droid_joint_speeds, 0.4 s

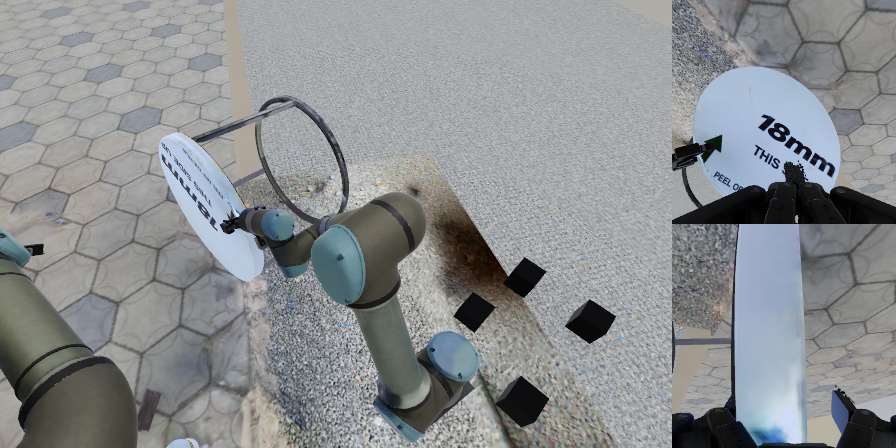R joints 98 -62 111 -196 -85 4, 703 6 487, 80 20 -56, -17 98 10, 72. L joints 110 -74 76 -111 -133 64, 644 440 716, 46 -55 -70, 77 64 0, 1. Camera -69 118 1321, 53 -34 -77, -54 -84 0

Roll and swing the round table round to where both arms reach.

[0.12, 0.02, -0.03, -0.01, -0.21, 0.16, 0.19, 0.00, 0.00, 0.00, 0.00, 0.00, 0.00, 1.00]
